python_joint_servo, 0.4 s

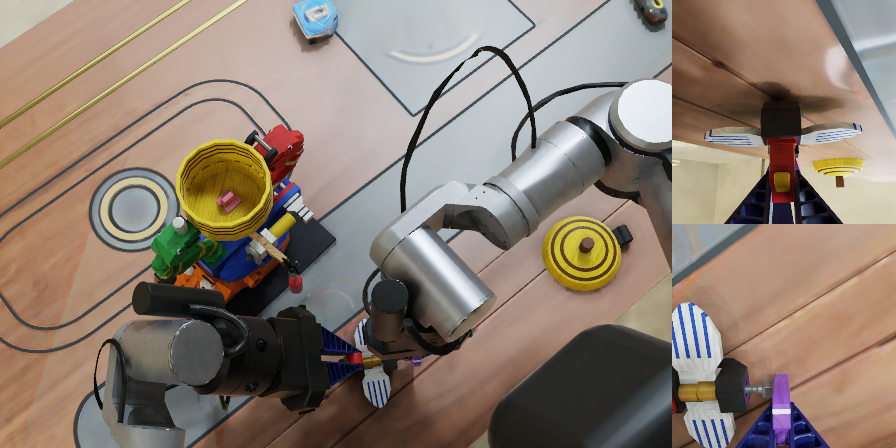R joints -89 -46 69 -116 -91 88 32, 269 -49 48, 0 -1 -100, -51 -86 1, 9. L joints -56 44 -37 -88 106 88 -17, 310 18 57, -35 -60 -72, 86 -50 0, 15. Camera 142 183 1201, 26 -21 -94, -63 -78 0
right.servo_j([-1.559, -0.797, 1.199, -2.027, -1.584, 1.535, 0.562])
right.gripper.move(0.009)
left.servo_j([-0.976, 0.762, -0.644, -1.541, 1.853, 1.535, -0.291])
left.gripper.move(0.015)

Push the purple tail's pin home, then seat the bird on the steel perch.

right.servo_j([-1.571, -0.761, 1.203, -1.981, -1.580, 1.537, 0.554])
right.gripper.move(0.000)
left.gripper.move(0.000)
